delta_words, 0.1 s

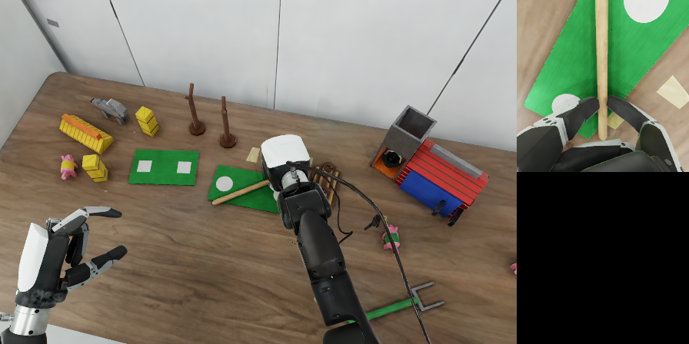R 29 754 387, 2 100 2, -39 -1 92, 7, tips -6 142 174, -4 169 169, -12 129 110, -34 125 105, -51 127 109. L -222 567 197, 92 25 31, -2 -74 68, 50, tips 56 120 171, 51 191 164, 41 132 105, 62 129 97, 78 128 96. Camera 764, 0 88 48, 100 0 0

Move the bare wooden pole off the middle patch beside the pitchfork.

R right 2 down 4 near 2 tipaway 0 close 7t500500500 L right 0 tipaway 0 close 1t500499500i500501500m500500500r500500500l500500500
